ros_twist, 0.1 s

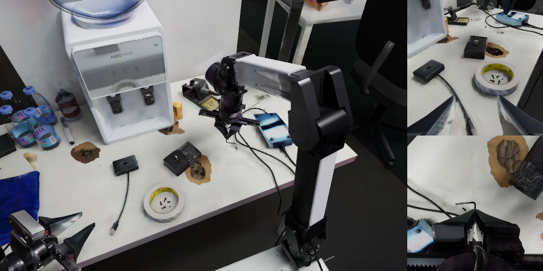R 340 -261 108, 2 0 -100, 62 78 1, 1. L 207 149 145, 51 -80 -32, -84 -54 1, 39. Camera -121 3 706, 61 -25 -75, -38 -92 0

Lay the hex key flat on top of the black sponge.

right_twist: {linear: {x: 0.083, y: 0.242, z: -0.021}, angular: {x: -0.02, y: -0.02, z: 0.28}}
right_gripper: {position: 0.000}
left_twist: {linear: {x: 0.000, y: 0.000, z: 0.000}, angular: {x: 0.00, y: 0.00, z: 0.00}}
left_gripper: {position: 0.040}
